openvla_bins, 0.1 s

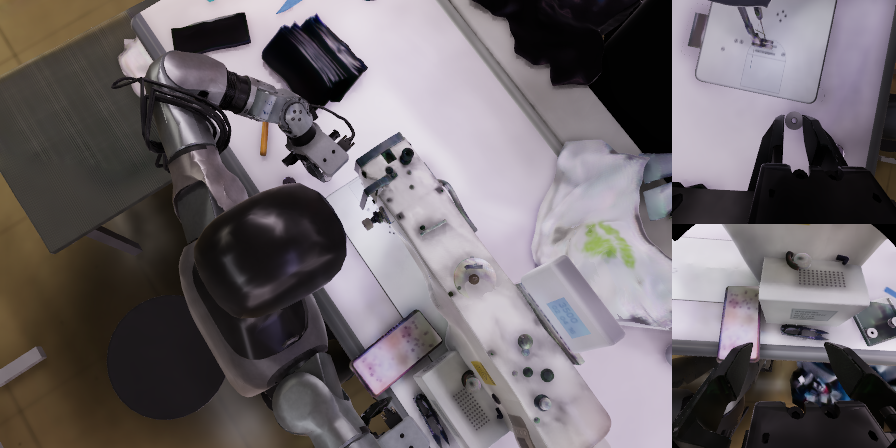R 108 318 914, 54 -25 81, 59 79 -15, 81. L -18 -92 1052, 36 55 76, -72 68 -15, 19. Camera 1051, 0 -19 -98

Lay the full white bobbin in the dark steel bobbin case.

128 128 128 128 128 128 255 127 128 128 129 127 128 37
